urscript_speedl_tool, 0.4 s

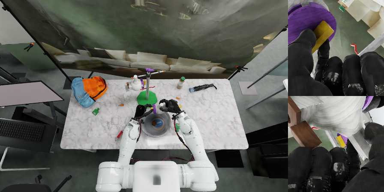R 121 997 397, -95 32 -3, 9 17 -98, 20, tips -20 -149 180, -16 -169 173, -14 -128 91, -2 -131 77, 6 -133 70. L 65 1066 401, 99 -2 10, -11 -13 99, 10, tips -24 154 192, -10 158 185, -29 126 96, -17 127 82, -2 122 75. Camera 1313, 0 90 43, 100 0 0

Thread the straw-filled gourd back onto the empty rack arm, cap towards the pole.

speedl(in_tool([0.000, 0.000, 0.000, 0.00, 0.00, 0.00]), a=5) # right
rq_move(255) # right
set_thumb([0.000, 0.000, 0.000]) # right
set_index([0.000, 0.000, 0.000]) # right
set_middle([0.000, 0.000, 0.000]) # right
set_ring([0.000, 0.000, 0.000]) # right
set_little([0.000, 0.000, 0.000]) # right
speedl(in_tool([-0.001, 0.000, 0.001, 0.00, 0.00, 0.17]), a=5) # left
rq_move(255) # left
set_thumb([0.000, 0.000, 0.000]) # left
set_index([0.000, 0.000, 0.000]) # left
set_middle([0.000, 0.000, 0.000]) # left
set_ring([0.000, 0.000, 0.000]) # left
set_little([0.000, 0.000, 0.000]) # left
